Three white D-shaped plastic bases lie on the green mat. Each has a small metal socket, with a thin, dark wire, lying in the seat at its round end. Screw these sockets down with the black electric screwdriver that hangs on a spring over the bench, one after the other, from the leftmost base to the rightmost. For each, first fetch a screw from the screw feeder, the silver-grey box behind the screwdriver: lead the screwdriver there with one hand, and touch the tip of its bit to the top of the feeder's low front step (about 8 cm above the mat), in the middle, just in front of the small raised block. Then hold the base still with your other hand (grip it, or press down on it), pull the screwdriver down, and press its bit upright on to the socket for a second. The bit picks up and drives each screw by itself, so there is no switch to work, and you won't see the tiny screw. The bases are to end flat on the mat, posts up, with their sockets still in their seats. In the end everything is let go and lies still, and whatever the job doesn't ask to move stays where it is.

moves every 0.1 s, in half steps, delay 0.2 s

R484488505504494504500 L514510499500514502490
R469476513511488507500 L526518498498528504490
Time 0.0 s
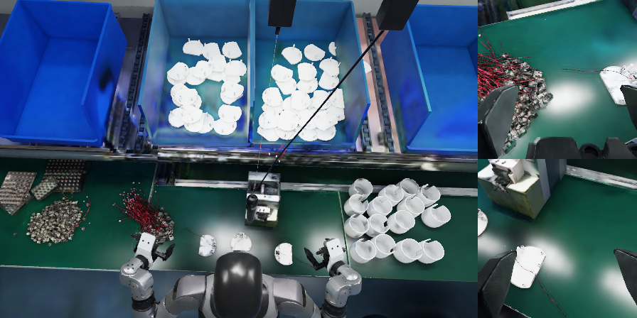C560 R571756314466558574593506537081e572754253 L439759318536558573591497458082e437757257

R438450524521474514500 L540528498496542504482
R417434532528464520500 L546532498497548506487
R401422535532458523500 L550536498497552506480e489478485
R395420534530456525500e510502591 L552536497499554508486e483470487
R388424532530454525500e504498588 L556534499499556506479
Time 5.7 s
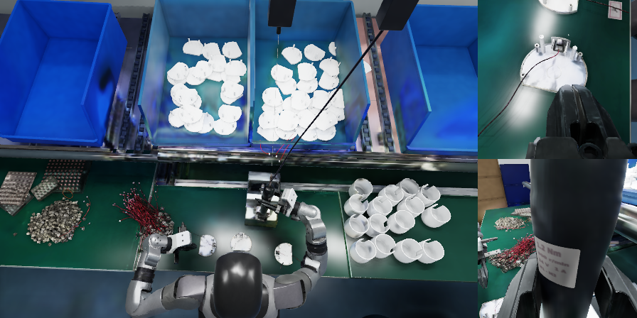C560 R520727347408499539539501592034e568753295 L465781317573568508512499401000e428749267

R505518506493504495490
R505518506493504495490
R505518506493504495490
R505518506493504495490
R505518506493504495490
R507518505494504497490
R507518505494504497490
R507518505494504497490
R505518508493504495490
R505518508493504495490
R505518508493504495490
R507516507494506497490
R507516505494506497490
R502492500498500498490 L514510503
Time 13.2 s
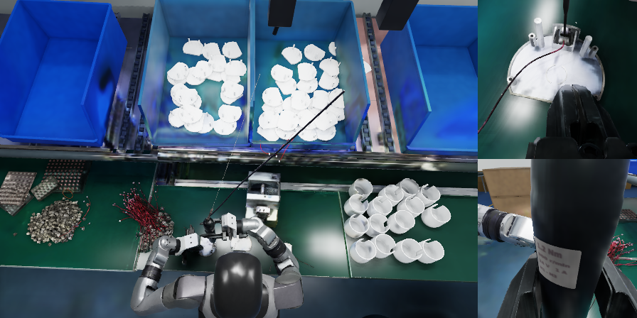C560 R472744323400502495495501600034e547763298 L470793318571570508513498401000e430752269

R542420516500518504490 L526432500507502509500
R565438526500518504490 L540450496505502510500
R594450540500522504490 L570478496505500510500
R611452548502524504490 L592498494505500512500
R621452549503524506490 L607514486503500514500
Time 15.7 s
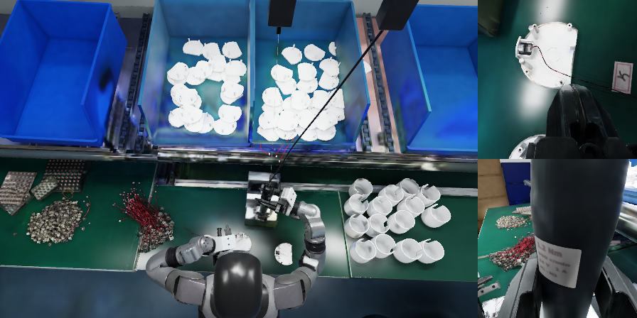C560 R520727348408500538538501592034e567753297 L497782317557581513510509401000e438754295

R509512509496506498490
R509512509496506496490
R509512509496506496490
R509512511496506496490
R509512511496508498490
R509512511496508498490e496504500
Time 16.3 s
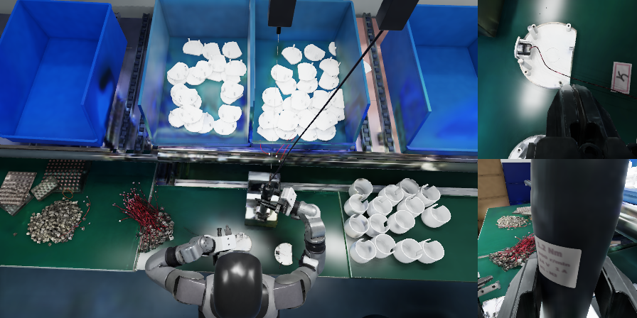C560 R520727348408500538538501592034e567753297 L497782317557581513510509401000e437754295

R509512511496508498490
R509514511496508496490
R509514511496506496490
R511514511494506497490
R511514511494508497490
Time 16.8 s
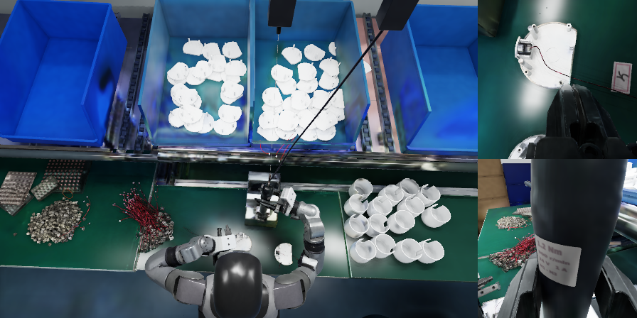C560 R519727348407500538538501593034e566754297 L497782317557581513510509401000e437754295

R509512511494508497490
R506490503498502498490 L505504516501484492500
R504468496502496500490 L508508527503468484500
R488466481502486502490 L514514541502452478500
R473466470507480505490 L511516553506442475500
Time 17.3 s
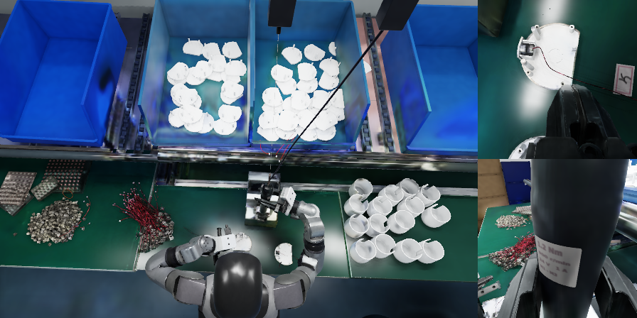C560 R520727348408502539539502592033e566753298 L498783317559579515514508401000e438755294

R448492455504474504490 L506528542505458484500
R425512445504470502490 L499538528503476492500
R414534437504466502490 L499536514504492498500e485492485
R414548439504464502490 L504532504e487492489
R436554456506472501490 L508526495
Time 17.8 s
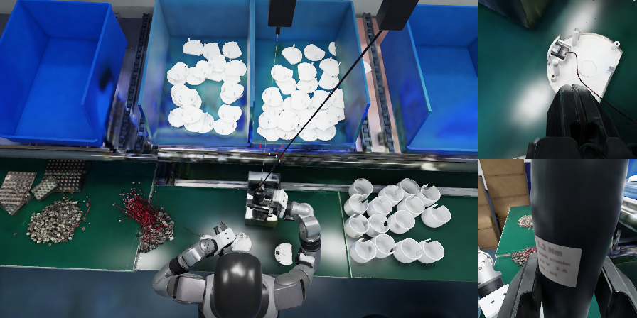C560 R510726341403501523523503597033e564754299 L499789325561572535544506410000e442764285

R455554470506482499490 L511524491
R479548486506492499490 L499526486494502503500
R490542495 L488528483491500509500
R496522500 L486526481489498509500
R498508500 L488522481489498509500
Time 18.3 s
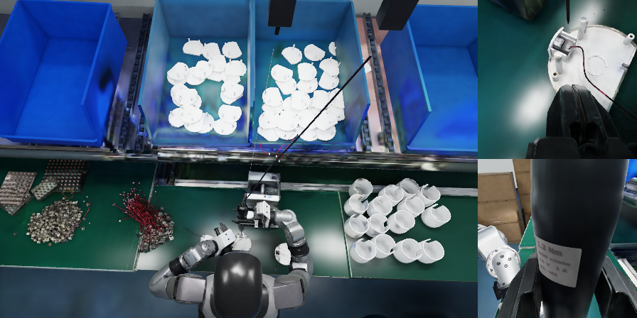C560 R499738333400500507507502600033e559760295 L500793326562570536544506411000e440763283

L488522483489500509500
L488522483489500509500
L486522483491500507500
L487522485491498507500
L489520485493498507500
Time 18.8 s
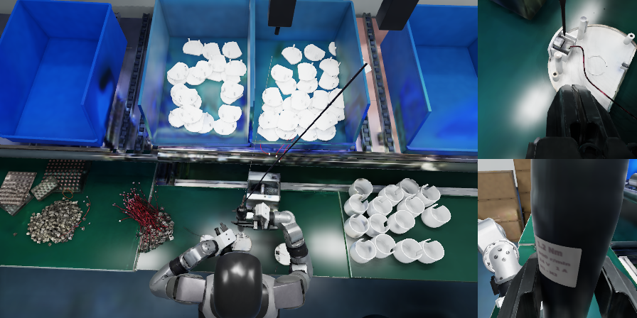C560 R499741333400500507507501600033e559762293 L500793326561571535544506411000e440763283

L489520485491500507500
L489520485491500507500
L489520485491500507500
L489520485491500507500
L489520485491500507500
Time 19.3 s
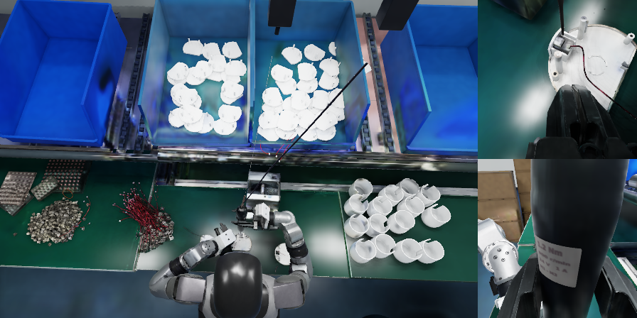C560 R499740333400500507507500600033e559762293 L500793326561570536544507411000e440763283

L489520485491500507500
L489520485491500507500
L489520485491500507500
L489520485491500507500
R502506502 L489520485491500507500
R504512502 L489520485491500507500
R504516502 L489520485491500507500
R502520502 L489520485491500507500
R500518502 L489520485491500507500
R500518502 L489520485491500507500
R500522504494502497490 L489520485491500507500
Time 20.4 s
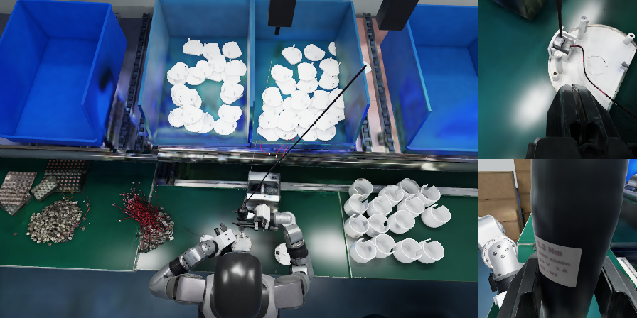C560 R499742333400499507507499600033e559762292 L500793326561570536544506411000e440763283

R500524504491502493490 L489520485491500507500
R501526506489504493490 L489520485491500507500
R503530506489504491490 L489520485491498507500
R503528506489504491490 L489520485491500507500
R505526506489504493490 L489518485493500507500
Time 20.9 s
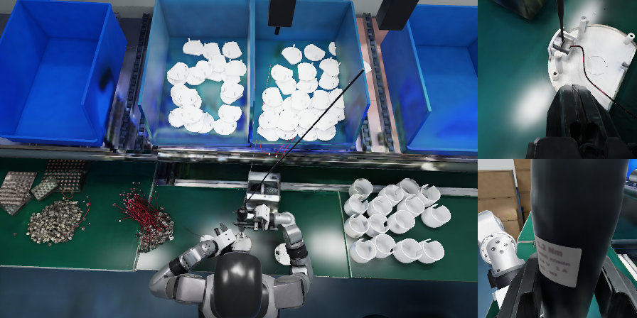C560 R499744333400500507507500600033e559763291 L500793326561570536544506411000e440763283

R505526506489504493490 L489518485493500507500
R505526506489504493490 L489520485491500507500
R505526506491504493490 L489520485491500509500
R505526506489504493490 L489520485491500507500
R505526506489504493490 L489520485491500507500
R505526506489504493490 L489520485491498507500
R505526506489504493490 L489518485491500507500
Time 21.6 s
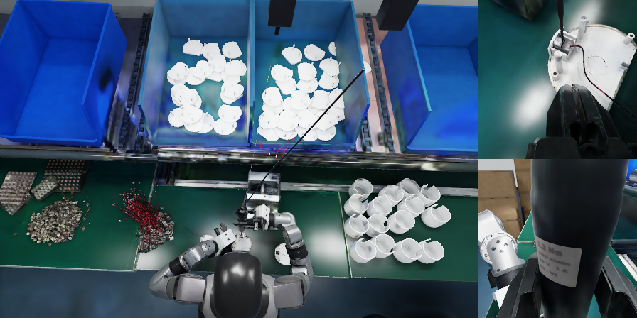C560 R499744333400500507507500600033e559763291 L500793326561570536544506411000e440763283

R505526506489504493490 L489520485491500507500
R505526506489504493490 L489520485491498507500
R505526506489504493490 L489520485493498507500
R505526506489504493490 L489518487493500507500
R505526506491504493490 L489518487493500507500
R505526506489504493490 L491520485491500507500
R503526506489504493490 L489520485491500507500
R503526506489504493490 L489520485491500507500
R502512502496502496490 L491520485491500507500
R500496500500500500490 L489520485491500507500
R500482500500504500490 L490502483492504503500
R500468502498508500490 L490484483492510499500
R507438505500514502490 L490456481493518491500
R511420509500518502490 L501428484498524480500
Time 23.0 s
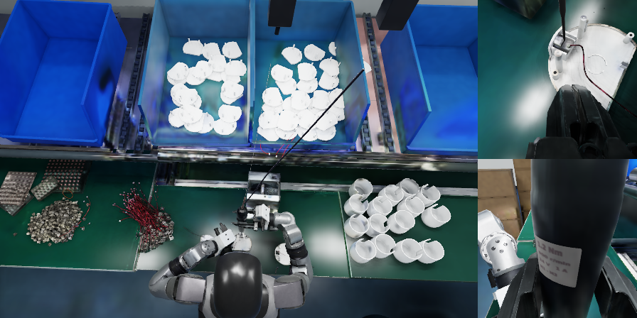C560 R499743333400501508508500600033e559762292 L499793325561571534544506410000e440762283

R532418517498522500490 L527416488505528471514
R548426524498524500490 L545424486505528469508
R576440537496526500490 L575448481505532467521
R590446542498526502490 L594466477505534467515
R587462550498526502490 L616488471505536465530
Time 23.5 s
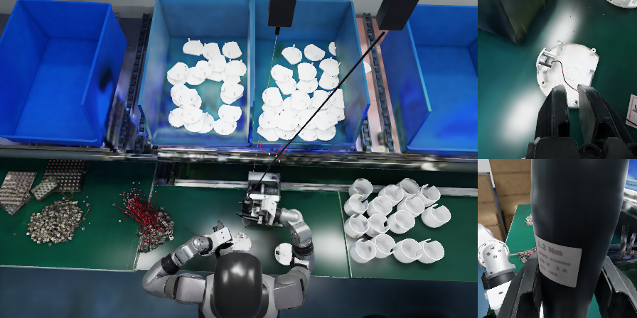C560 R505727337403501523523499597033e561757298 L501782322574564522529499404012e437758285

R573472552498522504490 L622502471505536467522
R547486548500516504490 L618512469505536467529
R533494549502516502490 L610518470505536469518
R517504533502510502490 L584514474506528475517
R508514517 L564508480506522481508
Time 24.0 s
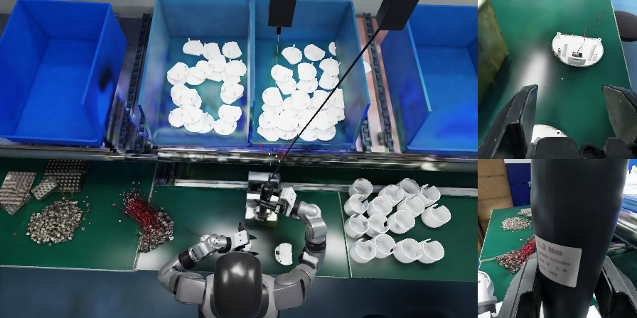C560 R519722346407500538538501593033e566751300 L524781317590544503505496400056e447765291

R503518508 L535498487505514488505
R503520506 L519492492503508492500
R503520506 L511486493503506494500
R503520506 L510486495504504496500
R503522506496504496490 L510486495504504496500
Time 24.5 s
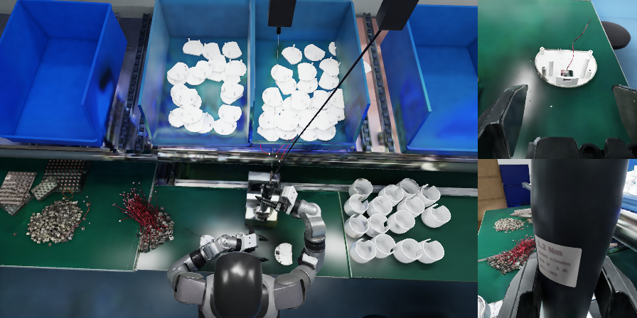C560 R520725348408499540540501592033e566753299 L533785315593537494495497400068e453767292

R505524508491504495490 L509484493504504496500
R505516506494504497490 L506488495504504496500
R505514506494504497490 L504492496
R505514508494504497490 L502496498
R505514508494504497490
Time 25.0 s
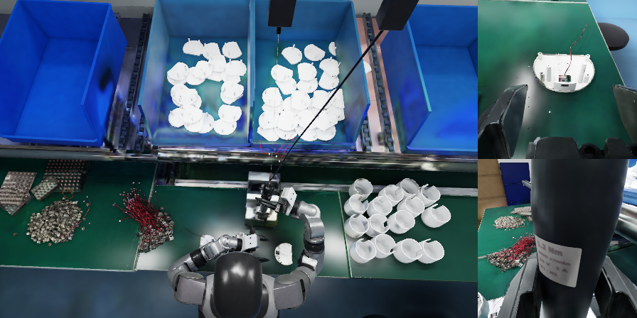C560 R520727348408500539539501592033e566754297 L534784314593536493493498400068e454767293

R505514508494504497490
R505514508494504497490
R505512508494504499490
R507512507494504499490
R507512507494504499490
R505512508494504497490
R505512506494504497490
R505512506494504497490
R505512506494504499490
R505512506494504499490
R506488499498500500490 L514508501
R507464491502498502490 L530514499
R522464478502494502490 L546526500
R533466463504490504490 L550532501
R557490447504486502490 L544530500
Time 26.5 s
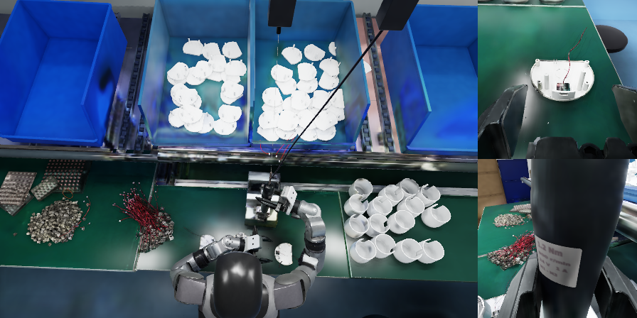C560 R521725348408502540540502592033e567752297 L538784314594534492492499400068e456768293

R576504435504484504490 L536526501
R575514421504484504490 L520516500500500502491
R561514414506484503490 L508508499500500502491
R529518401506482503490 L500504500500500502482
R507522395508482501490 L500502500500500500487
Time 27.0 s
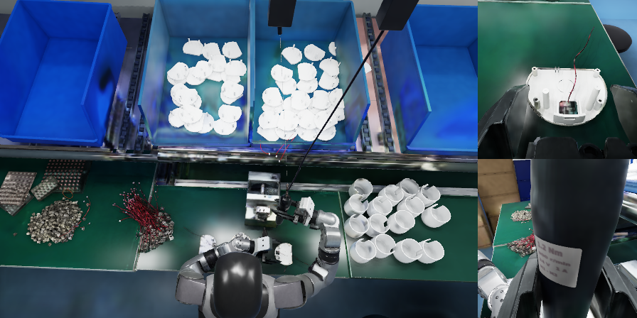C560 R534728336405502531531504595033e574752287 L546788314593535492492499400063e464769294

R492532412508486501490 L500502500500500500481
R488538437508490501490e491516426 L500500500500500500487
R491540469508494501490e493508444 L498506500498498502492
R493540485506496499490 L496510500498498504493
R495522494504498502490 L496510500498498504493
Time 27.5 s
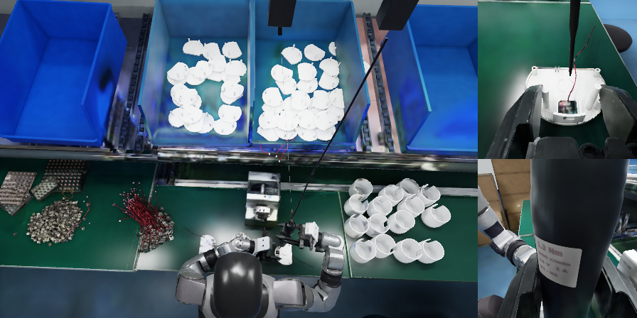C560 R535736318403501523523503597033e573757271 L546788314594534492492499400043e464769294

R500514498 L496510500
L498508500
L498508500
L496510500
L496508500
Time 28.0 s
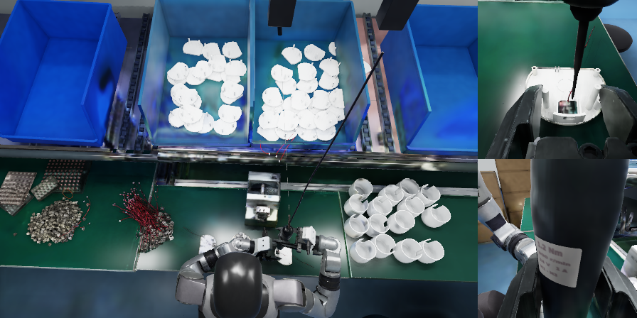C560 R534740317402500521521501598033e572758267 L546788314593535492492499400043e464769294

L498508500
L498508500
L498508500
L498506500
L498506500
L498506500
L498506500
L498506500
L498506500
L498506500
L498506500
L498506500
L498506500
R500506502 L498506500
R503512506 L498506500
R503518506 L498506500
R500520502e509488487 L498506500
R498518500e513484485 L498506500
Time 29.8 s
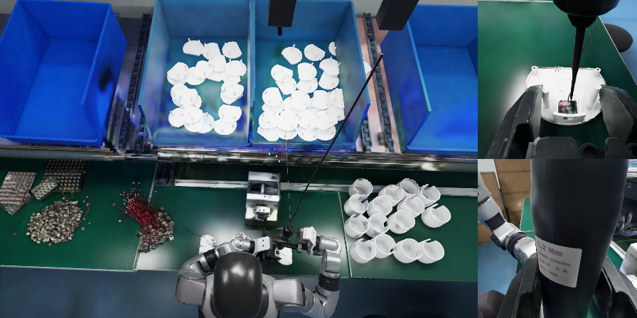C560 R535741317402500522522501598033e572758266 L546788314593535492492499400043e464769294

R498514498 L498506500
R498510502500498502490 L498506500
R500516504494502497490 L498506500
R501522506491504495490e513482491 L498506500
R503526506487504493490e517478488 L498506500
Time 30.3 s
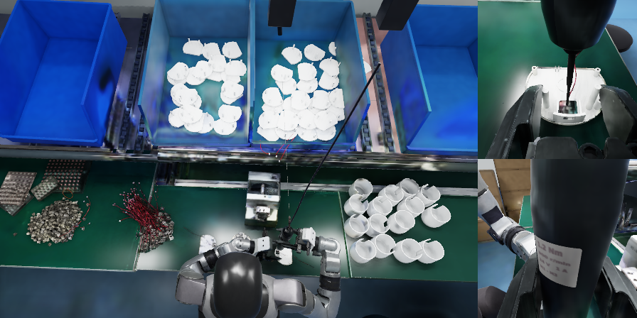C560 R535744318402500522522501598033e573757264 L546788314593535492492499400043e464769294

R503524506489504493490 L498506500
R505522508490506495490 L498506500
R505522506490506495490 L498506500
R505522506490506495490 L498506500
R505522506490506495490 L498504500
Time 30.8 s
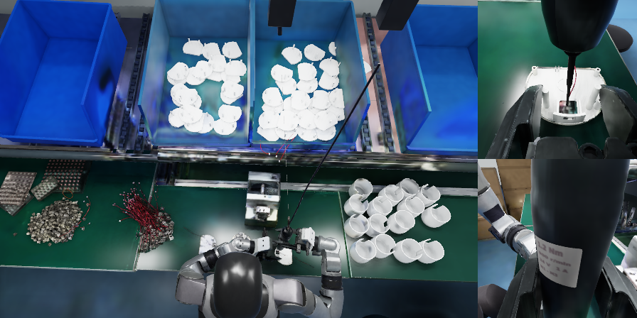C560 R535745318402501521521500598033e575754263 L546788314593535492492499400043e464769294

R505520506490506495490 L498504500
R505520506490506495490 L498504500
R505520506490506495490 L498504500
R503522506490504495490 L498504500
R502522504490504495490 L498504500
R504522504490504495490 L498504500
R504520504490504495490
R505520506490504495490
R504520504490504495490
R504520504490504495490
R502520504491504495490
R502520504490504495490
R500506500498500498490 L500500498500500500516
R498492496504498504490 L500500498500500500516
R498474496 L490476499502500498524
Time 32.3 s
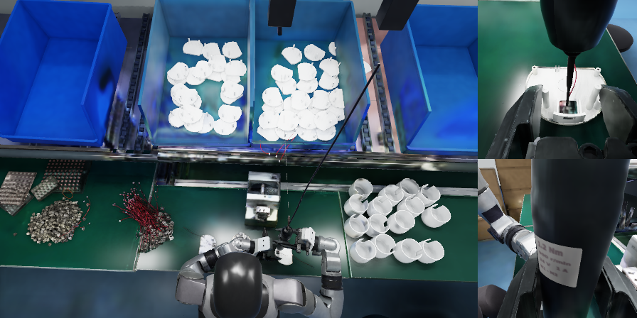C560 R535745318402501521521500598033e575754263 L546789314593536493493498400045e464769294

R500460498500502502490 L474464504502498500515
R496432500500506502490e528462499 L446444507502498500514
R492416503502508502490e530456503 L434422506504498496507
R473422512502508502490 L414412502504500496508
R456434524502508504490 L401412499504498498505
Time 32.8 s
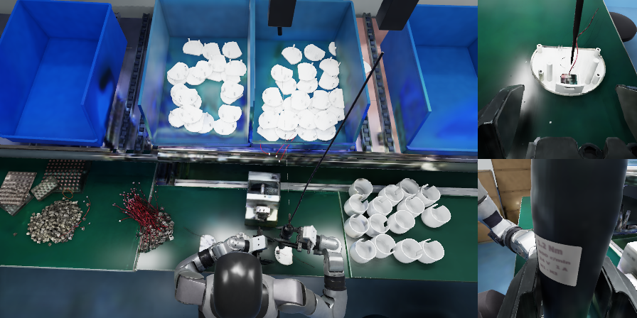C560 R535738318403501524524501597033e577752264 L538788315590543495496497400075e458768294

R430452544500510502490 L391422496504498496500
R411464556498510502490 L387432492506498495500
R399482561496510502490 L389440492508500495500
R399494561494512501490 L395442495510500495500e435448430
R421504555492510501490 L424448499511500493500e459462443
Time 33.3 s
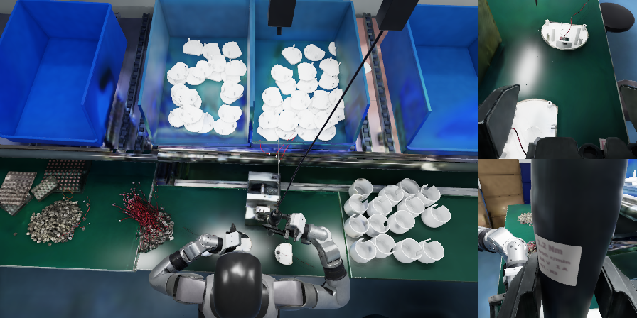C560 R524726326405500531531498595033e580747274 L514779315588548498501495400081e440761288

R440510548494508499490 L444454505513500493500
R470514541494504499490 L472464506514504495500
R487514539 L493474507509504493500
R498508526 L503482506507502493500
R499502512 L504484504505502493500
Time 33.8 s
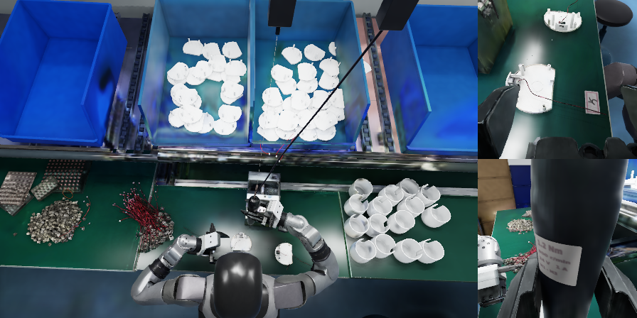C560 R508725338407499536536501593033e575748291 L496773313587549500502496400081e430752276

R498496504502502500524 L504484502506502495500
R498496502504502500524 L504484502506502495500
R498494502504500500521 L504488502506502495500
R498494500504500500505 L502492502
R500494502 L502496500
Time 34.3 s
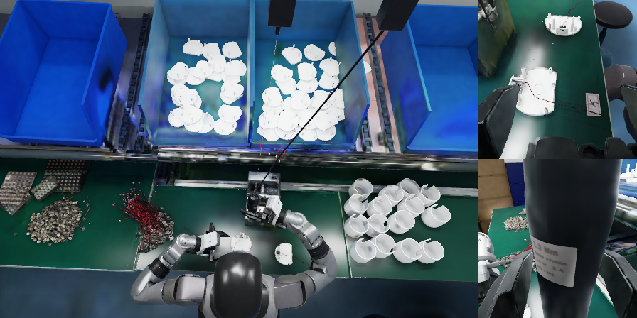C560 R508727340407501537537502593054e575748292 L497772314588548500502498400081e430751277

R500496502
R500496502
R514496495500500500514
R527498490500498500514
R535498487500496500519e512502475
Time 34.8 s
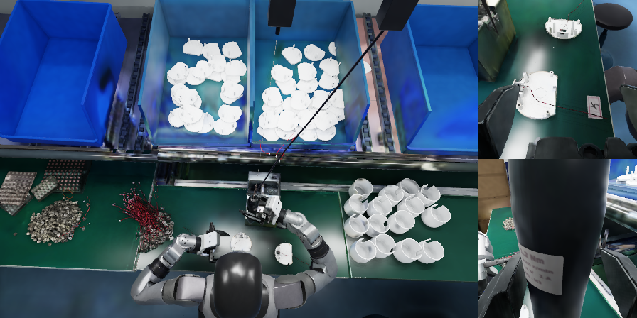C560 R508726340407500538538501593060e575747292 L497771314588547501501499400081e430751277

R535494483500494502512e510502475
R545496486500496502507
R555500487
R573496485502496500500
R585494480504494500500
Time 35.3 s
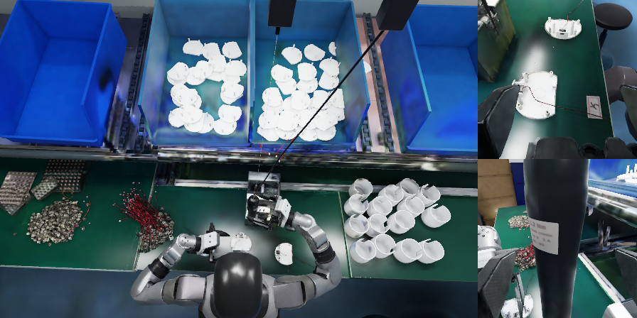C560 R516727337406500535535502594081e577747287 L497771314588547501501499400081e430751276

R575494483504494500500
R557492487
R532494493
R516496497
R506498499
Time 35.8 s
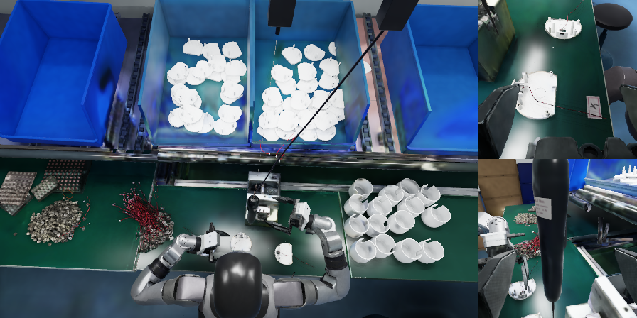C560 R529726334405500531531501595081e581745279 L497771314589547501501499400081e430751276

hold
hold
hold
hold
hold
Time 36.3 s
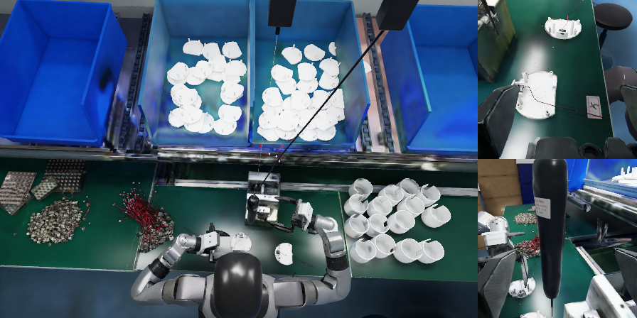C560 R531726334405500531531500595081e581745279 L497771314589547501501499400081e430751276

hold
hold
hold
hold
hold
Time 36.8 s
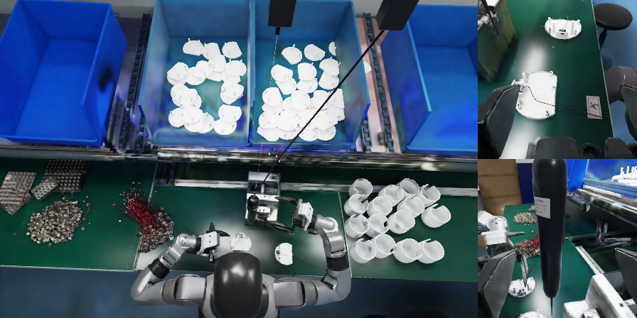C560 R531726334405500532532500595081e581745279 L497771314589547501501499400081e430751276

hold
hold
hold
hold
hold
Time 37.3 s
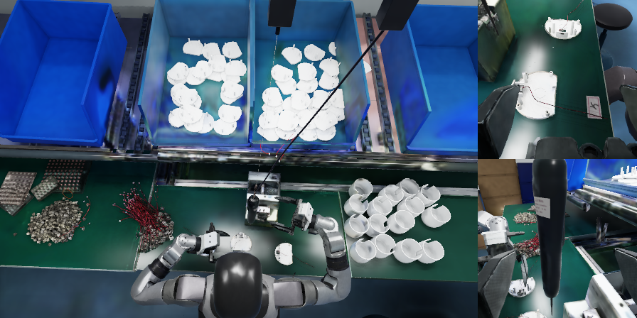C560 R531726334405500532532500595081e581745279 L497771314589547501501499400081e430751276

hold
hold
hold
hold
hold
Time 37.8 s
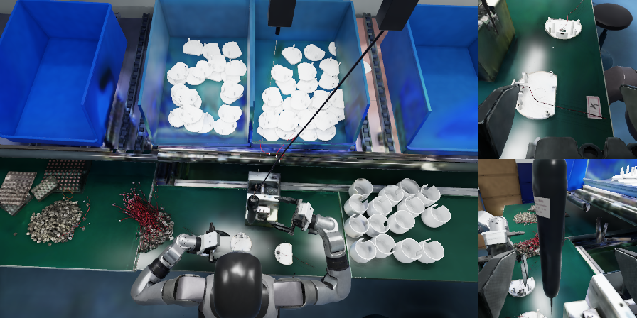C560 R531726334405500532532500595081e581744279 L497771314589547501501499400081e430751276

done
